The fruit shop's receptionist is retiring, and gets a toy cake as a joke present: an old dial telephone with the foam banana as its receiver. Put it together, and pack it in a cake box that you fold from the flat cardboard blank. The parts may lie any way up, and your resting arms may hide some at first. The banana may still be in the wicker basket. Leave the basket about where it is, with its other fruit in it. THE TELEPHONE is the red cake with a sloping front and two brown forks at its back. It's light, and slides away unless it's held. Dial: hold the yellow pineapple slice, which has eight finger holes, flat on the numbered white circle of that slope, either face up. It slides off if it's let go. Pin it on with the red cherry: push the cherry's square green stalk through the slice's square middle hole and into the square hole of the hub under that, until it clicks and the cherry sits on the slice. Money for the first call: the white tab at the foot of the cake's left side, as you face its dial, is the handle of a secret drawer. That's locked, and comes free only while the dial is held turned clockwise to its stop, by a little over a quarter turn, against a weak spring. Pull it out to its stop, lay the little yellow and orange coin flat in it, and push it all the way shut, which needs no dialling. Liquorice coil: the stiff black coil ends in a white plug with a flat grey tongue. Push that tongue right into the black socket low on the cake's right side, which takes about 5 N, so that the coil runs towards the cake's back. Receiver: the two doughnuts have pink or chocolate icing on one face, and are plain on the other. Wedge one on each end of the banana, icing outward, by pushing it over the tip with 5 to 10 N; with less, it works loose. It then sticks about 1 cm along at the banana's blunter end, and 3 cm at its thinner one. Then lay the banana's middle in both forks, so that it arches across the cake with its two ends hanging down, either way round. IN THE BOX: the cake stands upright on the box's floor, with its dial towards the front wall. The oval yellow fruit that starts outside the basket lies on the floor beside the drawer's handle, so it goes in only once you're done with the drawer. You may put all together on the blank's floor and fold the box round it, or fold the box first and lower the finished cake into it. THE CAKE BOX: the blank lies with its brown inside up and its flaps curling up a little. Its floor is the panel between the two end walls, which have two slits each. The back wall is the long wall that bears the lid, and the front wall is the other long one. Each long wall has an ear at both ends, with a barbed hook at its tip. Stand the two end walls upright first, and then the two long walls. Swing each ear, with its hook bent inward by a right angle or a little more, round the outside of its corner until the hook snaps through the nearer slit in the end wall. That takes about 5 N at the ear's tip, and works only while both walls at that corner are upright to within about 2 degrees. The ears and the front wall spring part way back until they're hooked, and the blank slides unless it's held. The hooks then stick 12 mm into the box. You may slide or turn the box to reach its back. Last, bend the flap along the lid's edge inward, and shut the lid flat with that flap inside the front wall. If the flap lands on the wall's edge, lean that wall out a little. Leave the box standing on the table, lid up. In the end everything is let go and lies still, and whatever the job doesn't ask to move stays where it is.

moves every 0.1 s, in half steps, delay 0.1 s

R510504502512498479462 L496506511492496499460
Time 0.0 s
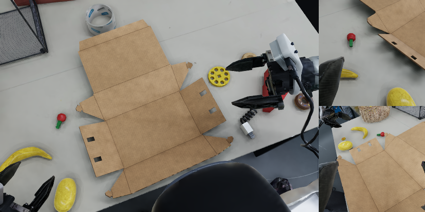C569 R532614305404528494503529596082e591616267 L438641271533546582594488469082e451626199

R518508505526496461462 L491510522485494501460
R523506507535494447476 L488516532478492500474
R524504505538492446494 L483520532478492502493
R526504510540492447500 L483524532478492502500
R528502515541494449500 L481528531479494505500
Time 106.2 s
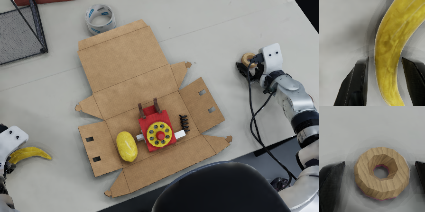C569 R567668354468550580593502536062e580627272 L404670275477597505579522442024e444608241

R502502501500500500460 L502502501500500500483
R502502501500500500460 L501504503500500500484
R502502501500502500460 L501502503500500500484
R500502500498500499460 L500502500500500500484
hold
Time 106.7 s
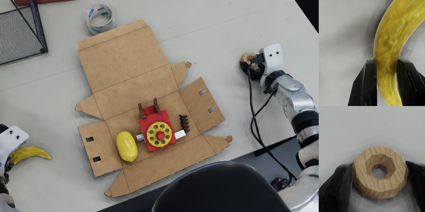C569 R567668354468550581593502536049e580627272 L404670275477597505579522442016e444608241

hold
hold
hold
R498478499 L500476500
R498456499 L500450500
R479440481486484514490 L532438517508520497490
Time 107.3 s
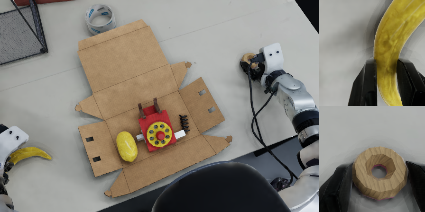C569 R568668354469552579593501536049e581626272 L404668275478597505579521442016e443606240

R460426472475468531490 L562442533515538495490
R439424442466458538490 L597450548516552493490
R424426419465456540490 L614450561516556493490
R414424400470456538490 L617450562511554498490
R414428394473458537490 L614450559507550503490
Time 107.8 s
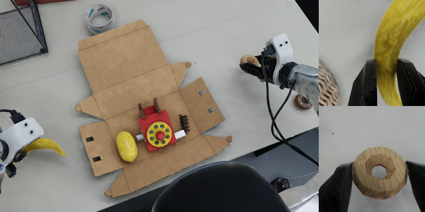C569 R559655342443560556581527553049e589616270 L420657282486597518561523424016e441598234

R413430392477458536490 L611450556502548511490
R413430392481460538490 L610450555499546519490
R416436390483460538490 L606450554499546530490e520494555
R416442389485460539490 L603452550498544538490e528492566
R415446392487462540490 L599446555504544545490
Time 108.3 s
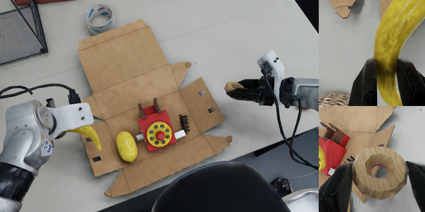C569 R542646316418552523553556564049e594610263 L444649294483596521525525407016e444594241

R413450392488464542490 L596440556508544546490
R410456395485466544490 L594444551512544535490
R407460398485466546490 L595444549517544524490
R398466409482466547490e473576504 L598442551518546505490
R392470418481468549490e456590515 L606440554516550491490
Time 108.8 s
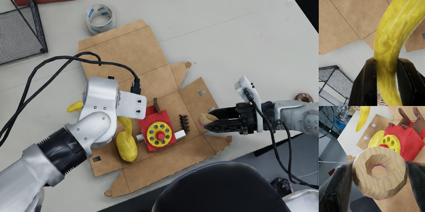C569 R522638293403525494515574565049e593616260 L467638306471589534483530406016e454590255

R388472440477472549490 L607436556513550477490
R390478458473474548490 L611434556510552468490
R410480489469478546490 L596440546507550466490
R436486510468480543490 L582444538506546468490
R469494514479488526490 L551458524505528481490
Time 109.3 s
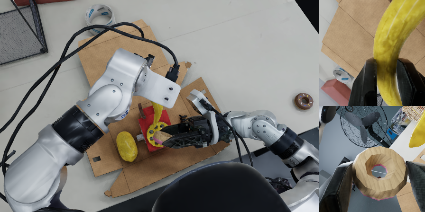C569 R497631283405484473472582550049e579634266 L489630317500590544456540419016e461589261

R488498508489496511490 L525472514504512489490
L510480506504502495490
R500490500 L509482504
R500490500500500506490 L507484503
R500490500500500506490 L507484503
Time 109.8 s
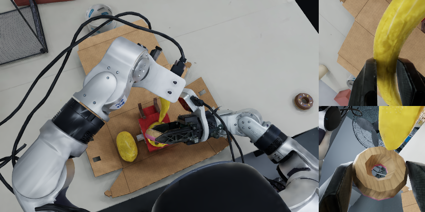C569 R495632284407476471465584543049e574636268 L493627319509589544453543423016e463589262

R500490500 L507486503
R500494500 L504490501
R500494500 L501494503
R500496500
hold
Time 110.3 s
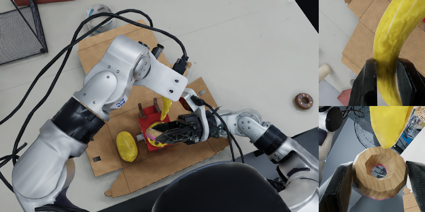C569 R495631284408474471464583543049e573636269 L494626320510589545453544424016e463589262

hold
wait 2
R504498512506502500490
R510496525511502498490
R511498532512504496490
R513498533508504497490
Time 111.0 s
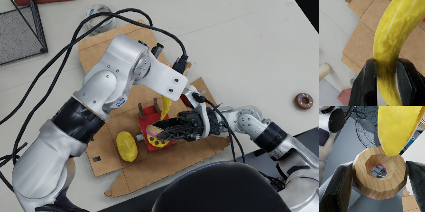C569 R495629286408474470463581546049e573635270 L494625320510589545453544424016e463589262

R513496528
R513496528
R514494531
R516492532
R515490534
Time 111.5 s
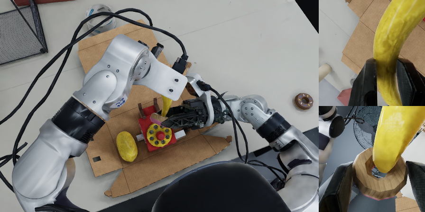C569 R498628292408476470463580548049e573633273 L494625320510589545453544424016e463589262

R515488534
R514486531 L499506497497502501490e501490496
R514486529502504501490 L498510493e501490498
R514486531504506501490 L496518488492502503490
R513486533504508501490 L495522485490502505490
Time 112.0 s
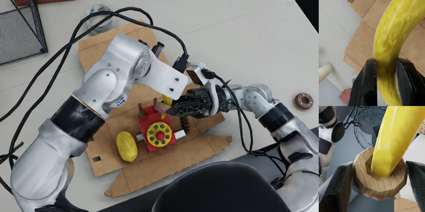C569 R500625297408476470463580547049e573630277 L494625320511588546453545424016e463587262

R512484530506508502490 L494522487490502505490
R513482533505510504490 L496524483489504506490
R512482530507510503490 L496524481487504506490
R510482530507510503490 L495526481487504506490
R509482527509510504490 L495524481487504506490
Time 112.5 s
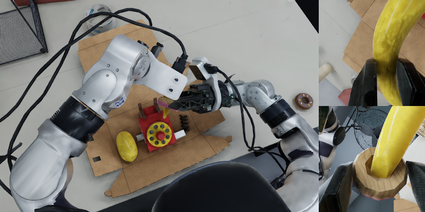C569 R501625299408476470464581546049e572629278 L494625320511588546453545424016e463587262

R508484524507510505490 L496524481487504506490
R506488517507508503490 L498520484490502505490
R504490512506506502490 L496514488492502503490
R502494507506504502490 L497510490495502502490
R500498504504502500490 L498506493497502501490
R500500500 L499502497
R500502500 L501502498497500501490
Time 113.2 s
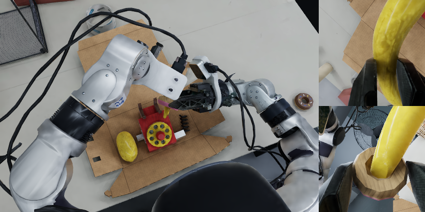C569 R501625300408476470464581547049e572628278 L494625320511588546453545424016e463587261

hold
hold
R500500504
R500502504 L501504498
R500502504
R500500504
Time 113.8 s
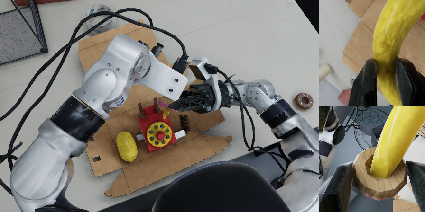C569 R501625299408476470464580548049e573628278 L494625320510589545452544424016e463587262

hold
R517504506500500500522
R535508509500500500522
R553514512498498499517
R558520512
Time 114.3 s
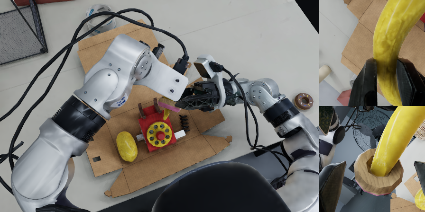C569 R505625301407476471464579550068e575627277 L494626319510589544452543424016e463587262

R573518505502518488500
R588516495509538476500
R601506488517544472500
R602494492525540473500
R608508503525536469500
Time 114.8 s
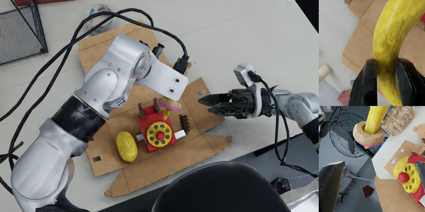C569 R525632301401494491490581558069e589621265 L494626320510589545452544424016e463587262

R612518511526534467500
R613528518525534463500
R618538522525534458500
R620544527522534453500
R624548528521536452500
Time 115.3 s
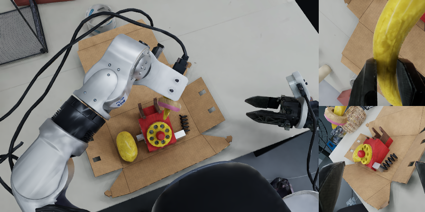C569 R551639304404522520529567568069e597611251 L494626320510589545452544424016e463587262

R627554527517538451500e503502469
R629556528514538447500
R634558526510540446500
R638560521508540445500
R635554518506542445500
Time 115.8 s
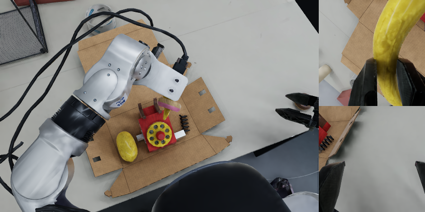C569 R577649311427549548567539563069e598610245 L494626320510589545452544424016e463587262

R630550514504544444500
R603542510503544448500
R583536508502546451500
R547522501499528470500
R523512496498512484500
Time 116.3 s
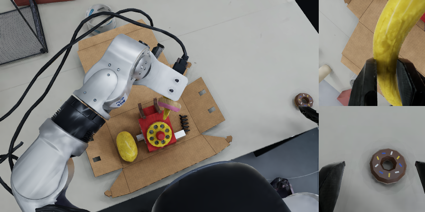C569 R599658315467565568592506539069e598611242 L494626320510589545452544424016e463587262

R514510491496506494500
R511508489495504496500
R511508487494502498500
R513510488494502498500
R510508491
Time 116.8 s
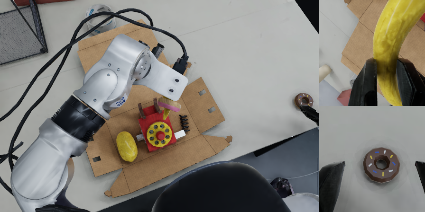C569 R601658316472566570593502536069e598611241 L494626320510589545452544424016e463587262

R507506494
R504504495
hold
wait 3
R499516508
R498530516
